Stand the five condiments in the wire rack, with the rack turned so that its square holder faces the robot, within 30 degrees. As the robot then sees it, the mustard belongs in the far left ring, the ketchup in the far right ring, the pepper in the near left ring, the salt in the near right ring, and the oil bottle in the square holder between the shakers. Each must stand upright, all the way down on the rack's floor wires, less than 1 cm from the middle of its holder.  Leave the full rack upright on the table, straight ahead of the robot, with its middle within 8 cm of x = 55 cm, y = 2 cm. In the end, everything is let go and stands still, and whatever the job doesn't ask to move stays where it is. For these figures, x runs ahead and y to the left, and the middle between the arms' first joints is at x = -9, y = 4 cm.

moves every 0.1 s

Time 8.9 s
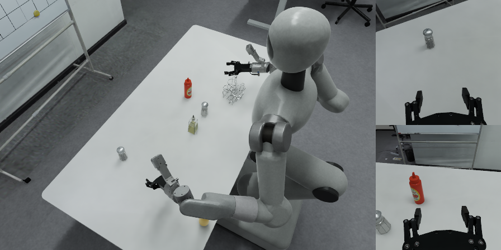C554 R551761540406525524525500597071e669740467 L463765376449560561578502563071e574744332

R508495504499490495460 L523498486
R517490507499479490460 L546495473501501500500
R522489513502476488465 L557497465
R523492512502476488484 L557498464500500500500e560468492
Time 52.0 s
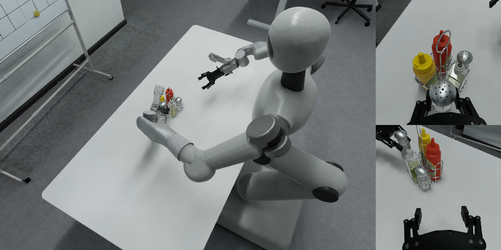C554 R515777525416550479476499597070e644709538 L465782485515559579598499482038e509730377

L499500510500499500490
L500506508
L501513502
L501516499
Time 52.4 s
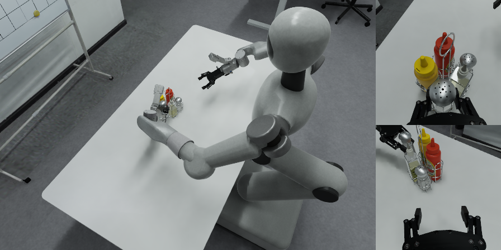C554 R515777525416550479476499597070e644709538 L465783488514559580599500483038e509731380

L501517499
L501517499
L502517499
L502518499
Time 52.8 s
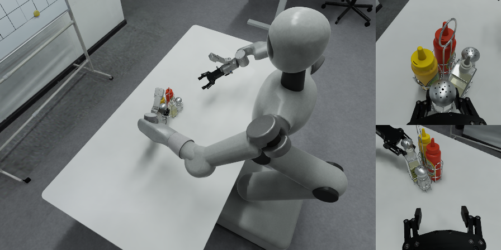C554 R515777525416550479476499597070e644709538 L465789488514559580599500483038e510731382

L502520499
L501518499
L501515499
L501509500
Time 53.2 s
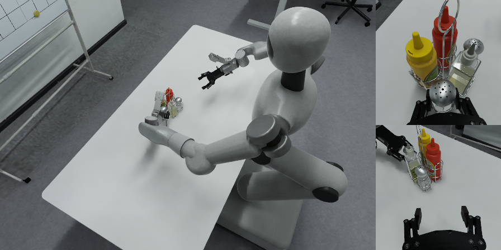C554 R515777525416550479476499597070e644709538 L465795488514559580599499483038e511732385

L501504500
hold
hold
hold
L500501499500500501514
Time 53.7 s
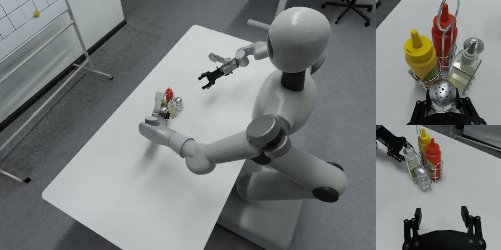C554 R515777525416550479476499597070e644709538 L465795488514559580599500483039e511732385

L500500499500500501513
L500499496500500500509
L499499493
L497492482
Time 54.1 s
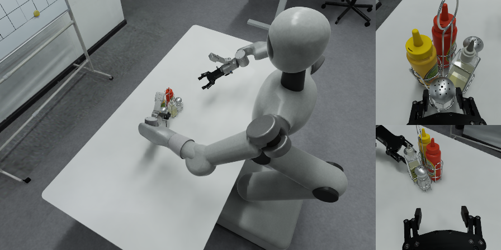C554 R515777525416550479476499597070e644709538 L465794486514559580599500483049e511732382

L496484473
L493477464500500500521
L493471460500500500521
L492466459500499500513
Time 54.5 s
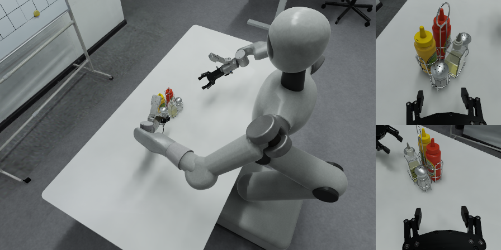C554 R515777525416550479476499597070e644709538 L462784471514559580599500483068e510731368

L492465459
L495478474
L498492489
L502498498
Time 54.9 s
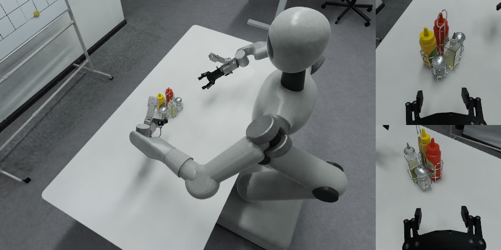C554 R515777525416550479476499597070e644709538 L460776463514559580599500483069e510728359

hold
hold
hold
hold
hold
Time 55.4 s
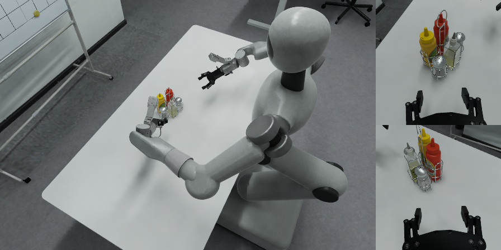C554 R515777525416550479476499597070e644709538 L460776463514559580599500483069e510728359

hold
hold
hold
hold
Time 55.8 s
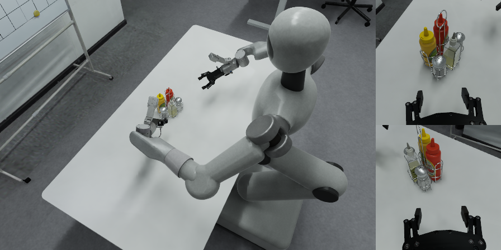C554 R515777525416550479476499597070e644709538 L461776462514559580599500483069e510728359

hold
hold
hold
hold
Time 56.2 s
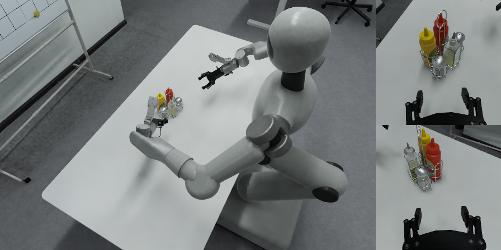C554 R515777525416550479476499597070e644709538 L461776462514559580599500483069e510728359

hold
hold
hold
hold
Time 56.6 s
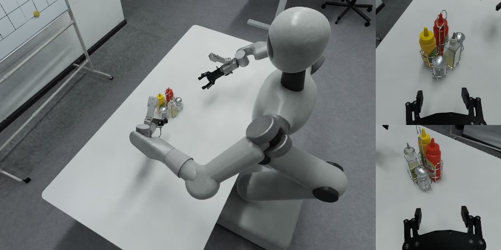C554 R515777525416550479476499597070e644709538 L461776462514559580599500483069e510728359

done
